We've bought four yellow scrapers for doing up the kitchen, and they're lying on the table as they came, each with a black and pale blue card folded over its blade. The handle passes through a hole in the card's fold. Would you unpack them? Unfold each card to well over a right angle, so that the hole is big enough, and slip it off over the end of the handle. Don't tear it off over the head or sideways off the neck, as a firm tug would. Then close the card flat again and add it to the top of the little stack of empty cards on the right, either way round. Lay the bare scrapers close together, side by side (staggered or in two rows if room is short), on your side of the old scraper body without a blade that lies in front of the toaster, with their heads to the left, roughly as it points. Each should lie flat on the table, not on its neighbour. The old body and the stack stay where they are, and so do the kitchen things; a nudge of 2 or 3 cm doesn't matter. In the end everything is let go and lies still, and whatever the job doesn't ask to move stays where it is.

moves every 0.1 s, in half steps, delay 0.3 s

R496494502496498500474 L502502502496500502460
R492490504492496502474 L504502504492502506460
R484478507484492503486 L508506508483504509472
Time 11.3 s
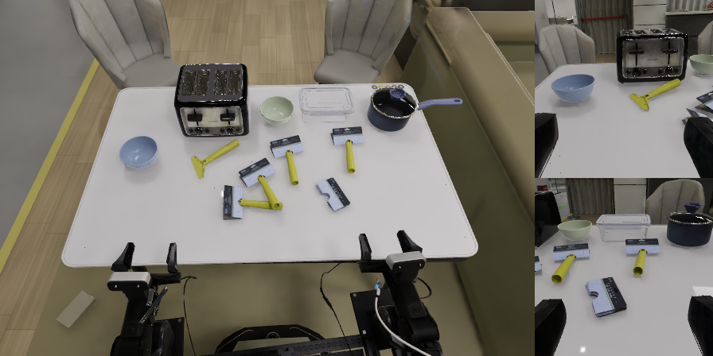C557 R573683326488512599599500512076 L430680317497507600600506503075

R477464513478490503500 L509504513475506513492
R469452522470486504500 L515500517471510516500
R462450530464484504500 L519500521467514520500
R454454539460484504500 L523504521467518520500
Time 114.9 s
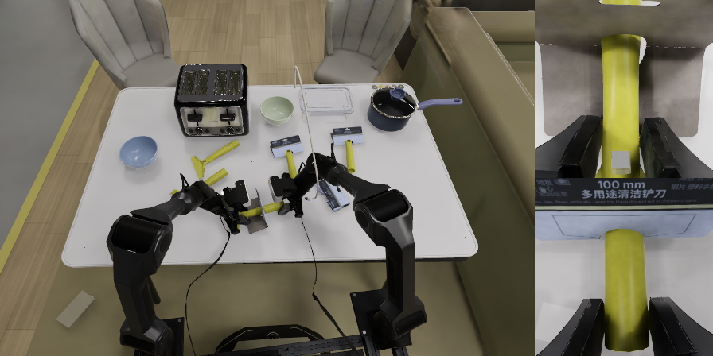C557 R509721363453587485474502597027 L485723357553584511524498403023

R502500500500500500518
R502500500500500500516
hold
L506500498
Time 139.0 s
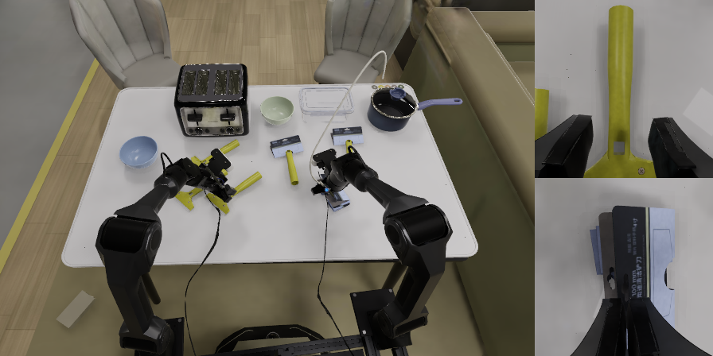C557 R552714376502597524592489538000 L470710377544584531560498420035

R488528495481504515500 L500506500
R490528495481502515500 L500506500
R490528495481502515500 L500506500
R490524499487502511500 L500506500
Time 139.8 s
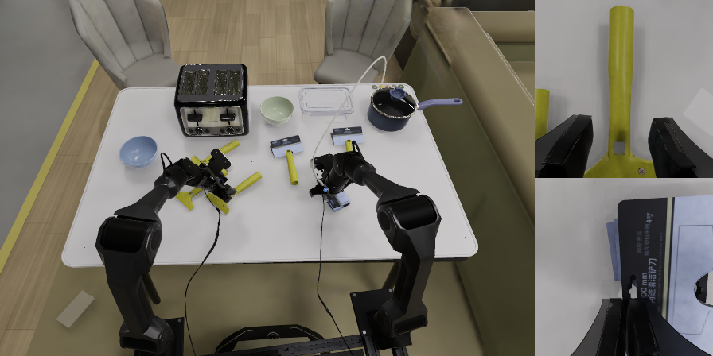C557 R550721374493599509592503538000 L470710378544584531560498420035

R494478500498504506500
R498458498500504506540
R502444496504504508540
R502446498506504508535
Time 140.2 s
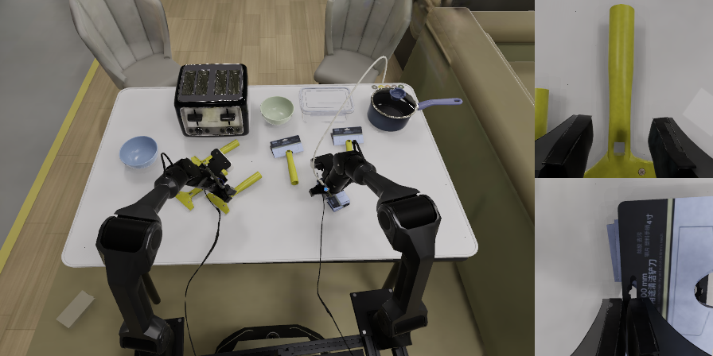C557 R550721374493599509592503538000 L470710378544584531560498420035

R506454502509502511516
R508464500511502511500
R510470499511502511500
R506478502512502509500
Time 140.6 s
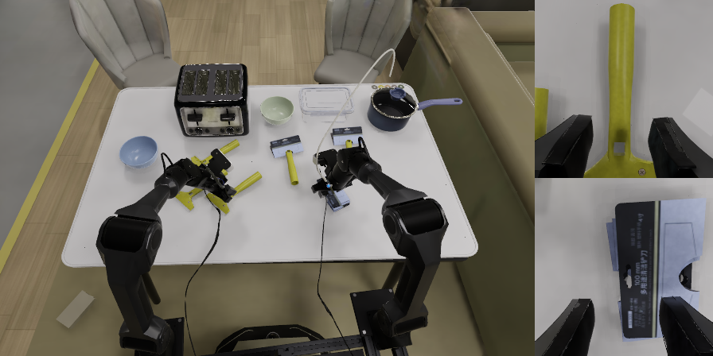C557 R551714375492599513592503538045 L470711378544584531560498420035

R504482504510502509500
R504482504510502509500
R504482502510502509500
R502484504508502508500
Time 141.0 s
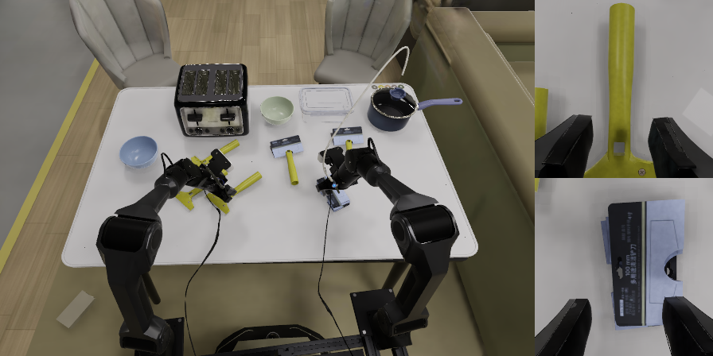C557 R553710374490598518592503539046 L470711378544584531560498420035

R502486504506502508500
R502488504506502506500
R500490504506502506500
R498492506504502506500
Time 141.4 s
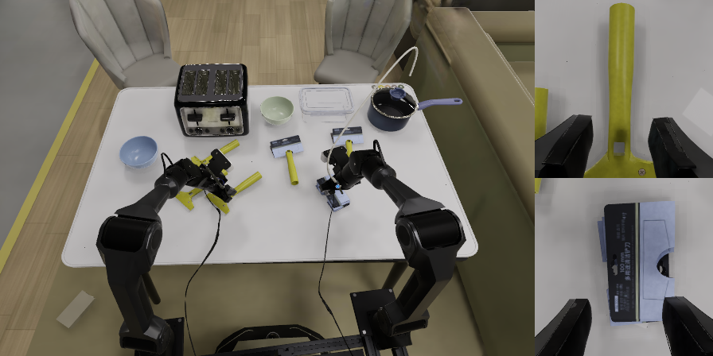C557 R555708374488597522592502539046 L470711378544584531560498420035

R496494506502502506500
R496496506502502506500
R494496506502502506500
R494496506502502506500
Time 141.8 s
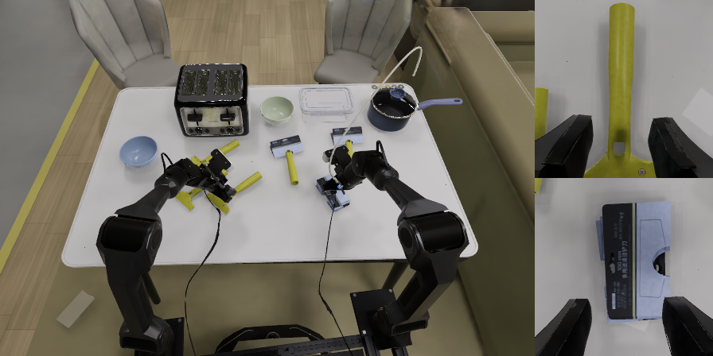C557 R555707374488597523592502540046 L470711378544584531560498420035

R494496506502504506500
R494496506502504506500
R494496506502504506500
R494496506502504506500
R494496506502504506500
R496496506502504506500
R498498504
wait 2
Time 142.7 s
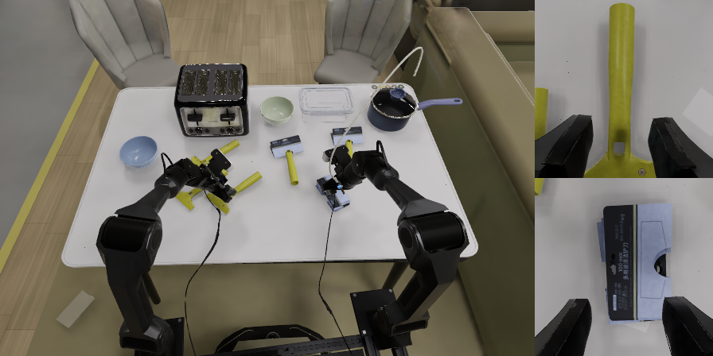C557 R555707374487596523592503539046 L470711378544584531560498420035

hold
hold
R484500505502502500510 L495500488500502502505
R469500510506504500510 L489502475500502502505
R445500521512510501506 L479502451498504504500
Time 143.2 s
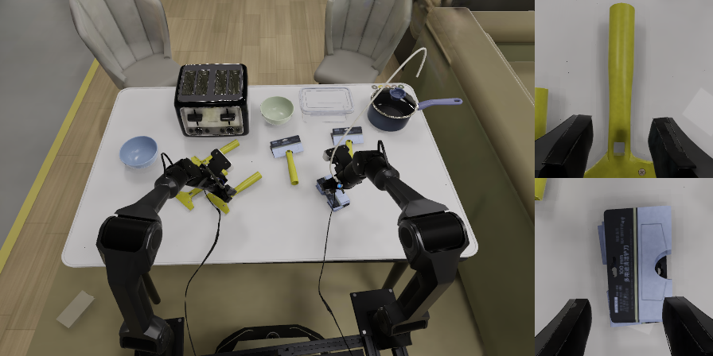C557 R555707374486596524592504538046 L470711378544584531560498420035

R426500530516516499500 L470496436498504504500
R442502527512512499500 L475492452
R442498529514514499500 L475494448500504502500
R440496533518514499500 L472498436498506502500
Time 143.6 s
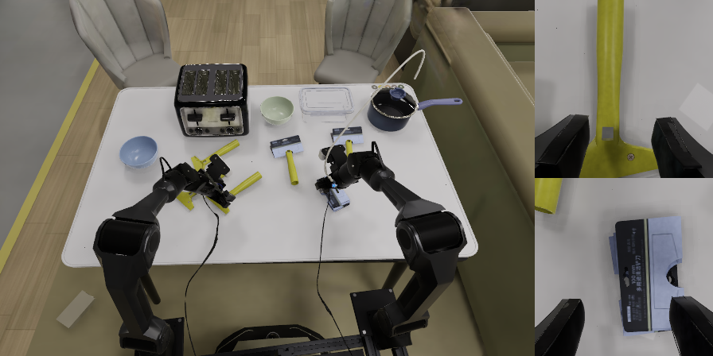C557 R548707376487595529594503534056 L468712370543586528560496420039

R434494536520516501500 L468500426496506504500
R432494534520514501500 L466502422494508504500
R436496532518512501500 L469504418494508504500
R444496531518510499500 L469506418492508504500
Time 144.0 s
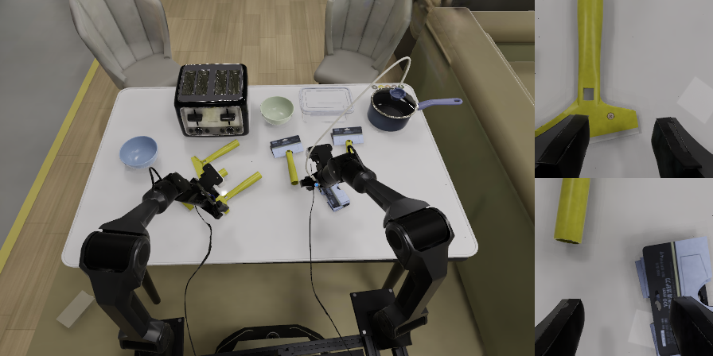C557 R538708379490593536597501525056 L463711361542587527558497419039

R450494529516510499500 L469508414492510504500
R454492527516508499500 L467508410490510503500
R463490524514506499500 L473510418490510503500
R471490522514502499500 L474512422488510503500
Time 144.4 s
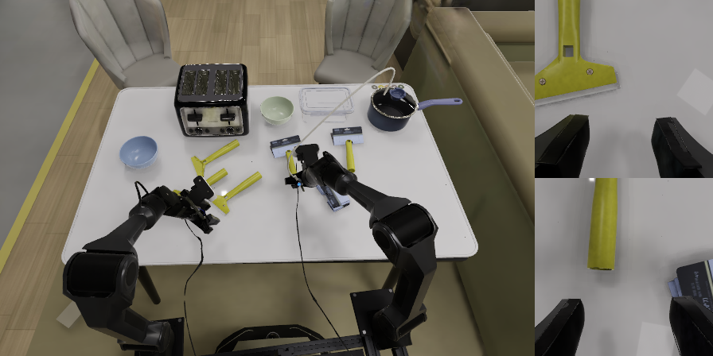C557 R529709382493590542598500518056 L458710350541587526557497418039

R477488521512500499500 L478512427488508503500
R481486519512500499500 L482514437488508501500
R485484517510498499500 L485514441488508501500
R489484515508498496500 L487514447486508501500
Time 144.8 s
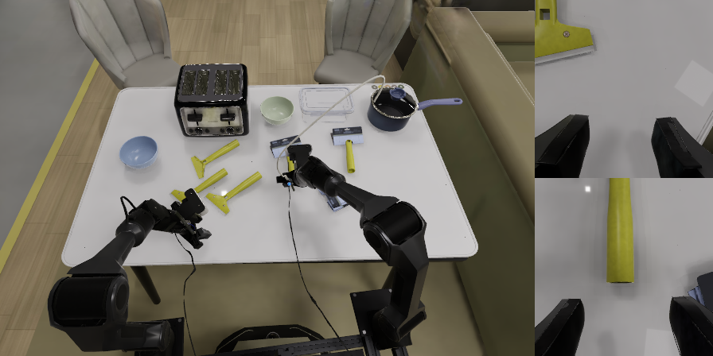C557 R525710383494589545599500513056 L453709339540588524555498417039

R493484514508496496500 L491516451486508499500
R495486512508496496500 L494516464488506499500
R500492506504496496500 L498516468488506499500
R502496504502498496500 L498516470488506499500
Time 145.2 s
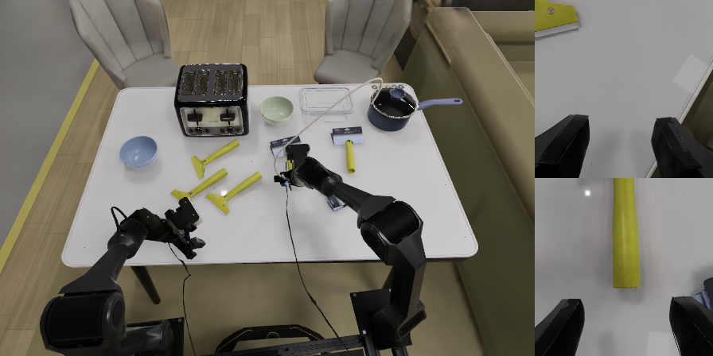C557 R523710384494588547599500512056 L450709333539589522554497416039

R504500502 L498516468486506499500
R504498502 L500518472486504497500
R504498502 L501518476488504497500
R502496504 L501512482492504498500
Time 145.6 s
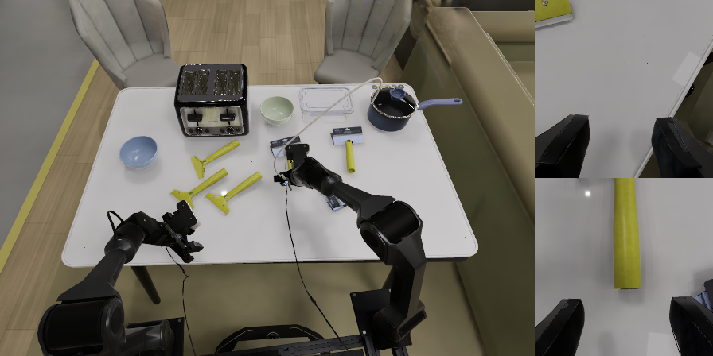C557 R524710384495588546599500512056 L449708331539589522553498415039

R502494506 L503506488494502498500
R502494506 L502502492496502498500
R502494506 L502506492494500498500
R502492506 L503510490492502498500
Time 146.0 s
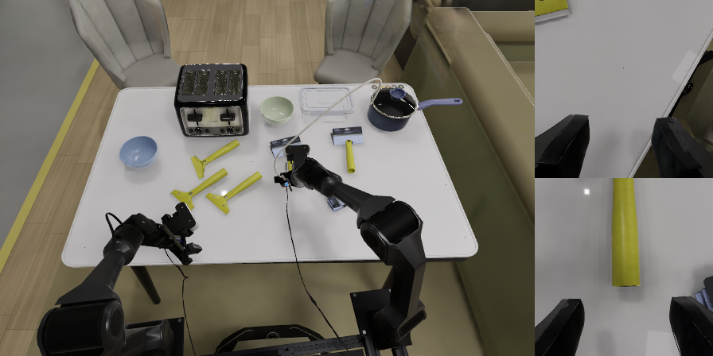C557 R524711384495589546599499512056 L449708330539589523553499415039

R502492506 L503514490492502498500
R500492506 L503514490490502497500
R500492508 L503514490490502497500
R502492508 L503514490490500497500
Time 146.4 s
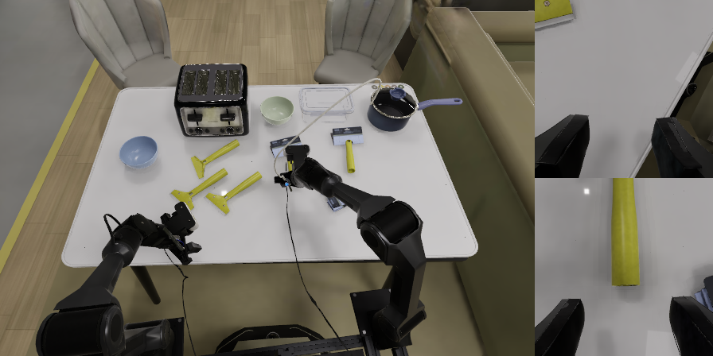C557 R524711384495589546599499512056 L449707330539589524553500415039

R500492506 L503514490490500497500
R502492506 L503514490490500497500
R500492508 L503514490490500497500
R500492508 L503514490490500497500
R502492506 L503514490492502498500
R500492506 L503512490492502498500
R500492506 L502508492494502498500
R500492508 L502506492
R500492508 L502506494
R502492506 L504506494
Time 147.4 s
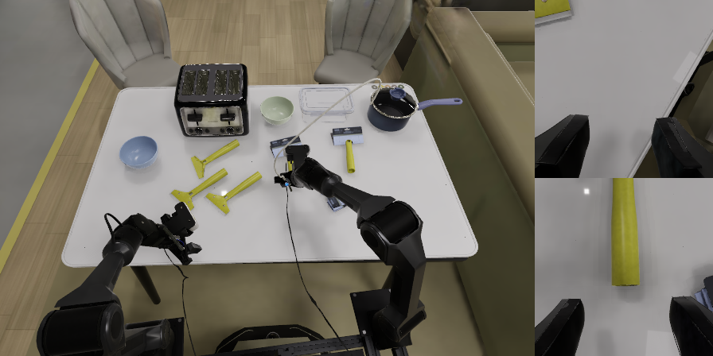C557 R524711384495589546599499512056 L449708330539589522553498415039

R500492506 L504506494
R500492508 L504506494
R500492506 L502506494
R502492506 L502506494
R500492508 L504506494
R500492508 L504506494
R502492506 L504506494
R501498516504498496500 L504506494
R499506524506498496500 L504506494
R498518536508498496500 L502504494
R497522548510498499500 L502502496
R497524556512496499500 L502502496
R497526556512496497500
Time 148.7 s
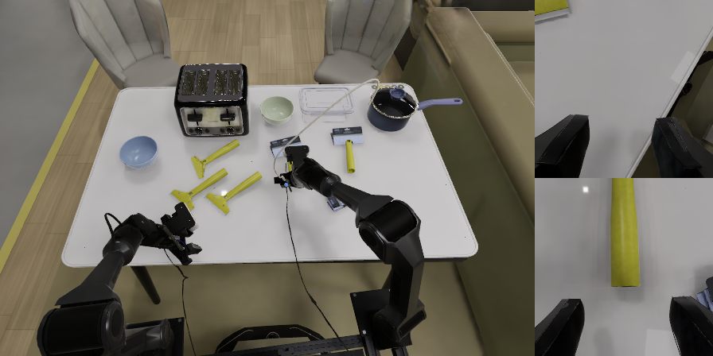C557 R524715385496589545599499512056 L449708330539589521553497415039

R495520550510496497500
R495514544510496497500
R496502536510496499500
R496494532510496499500
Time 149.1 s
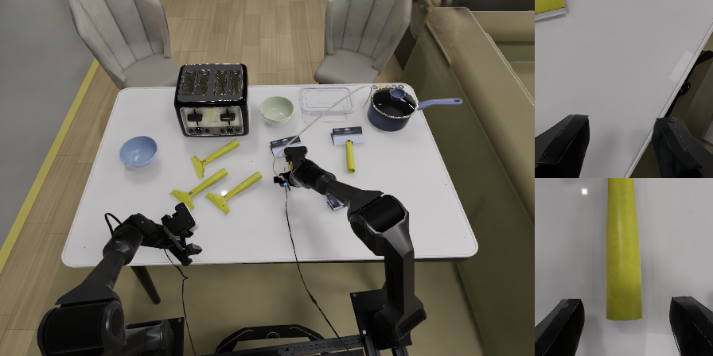C557 R524722390496589546599498512056 L449709329540589521553496415039

R496486526510496499500
R497482520510496499500
R497482516508496498460
R499482516508496498460
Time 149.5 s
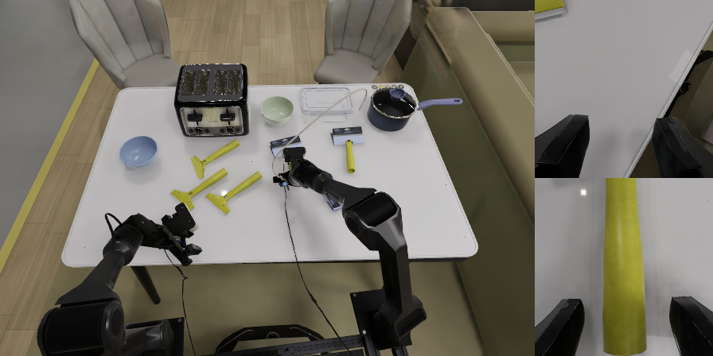C557 R523725393496588547599498512056 L449709329540589521553496415039

R499482516508496498460
R499482516508498498474
R499482514508498498474
R499482514508498498474
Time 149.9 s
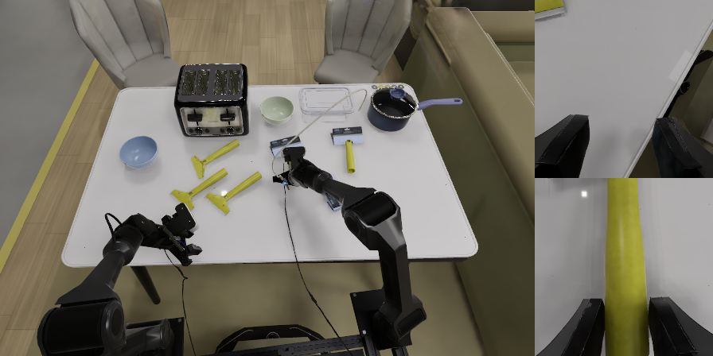C557 R523725393496588547599498512027 L449709329540589521553496415039

R499462514508496496490
R501442512506496496490
R500416508508492496490
R496390504510488499490
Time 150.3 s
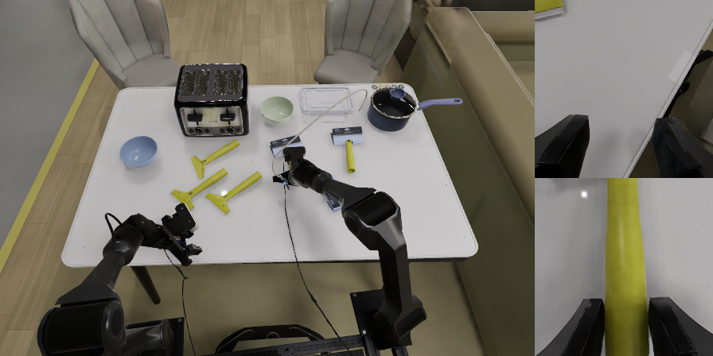C557 R523724393496588547599498512027 L449709329540589521553496415039

R488396495516474503490
R483416487518462505490
R479436481520454505490
R477446479520452505490
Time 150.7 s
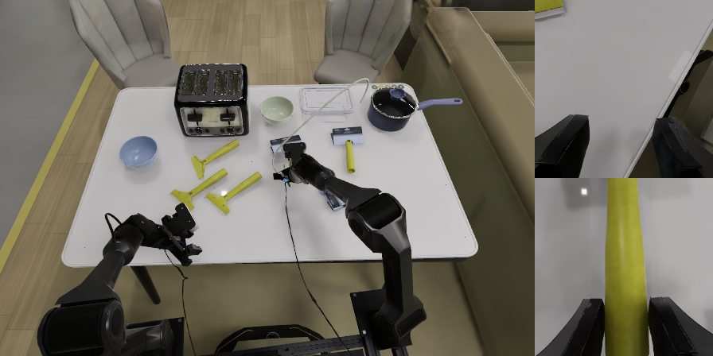C557 R523715392494588547599498517027 L449709329540589521553496415039

R475446481522452507490
R475444483522452507490
R475446483522454507490
R475448481520454507490
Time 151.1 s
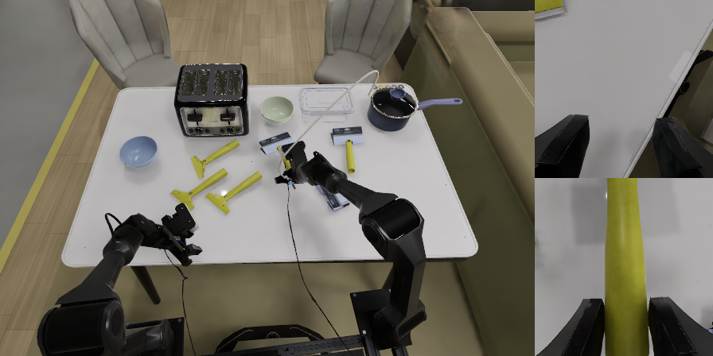C557 R521710386480586547592500540027 L449709329540589521553496415039

R475460475516454507490
R476470469510452507490
R478480467506452506490
R476484463504452506490
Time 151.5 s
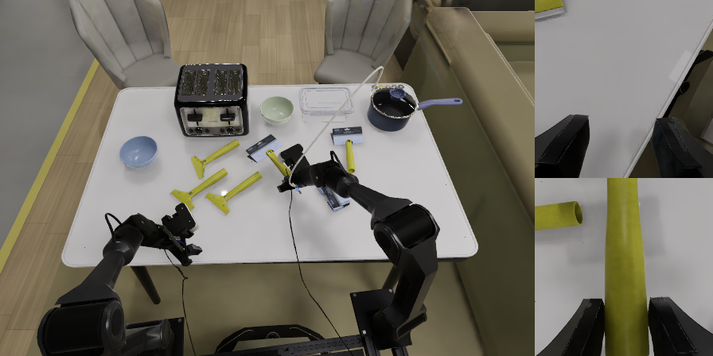C557 R518706380464583543578501563027 L449709329540589521553496415039

R476486463502452506490
R474488460502452506490
R474488458500452506490
R472490458498452508490
